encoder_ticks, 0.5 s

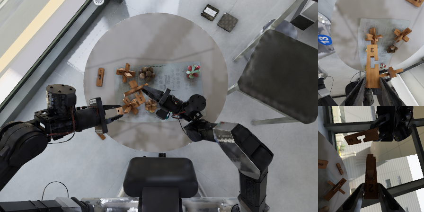R joints 40 116 -71 -69 28 -98, 445 60 619, 46 87 15, 7 -21 97, 25. L joints -29 80 -90 40 -16 -122, 361 143 656, 28 -64 -71, 96 19 21, 24. Camera 302 0 1161, 15 2 -99, 0 -100 -2
2503,3366,1240,1260,2361,934,25,1718,2959,1022,2507,1867,656,24

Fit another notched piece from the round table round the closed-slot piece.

2503,3366,1239,1260,2361,934,0,1807,2970,958,2488,1782,485,0
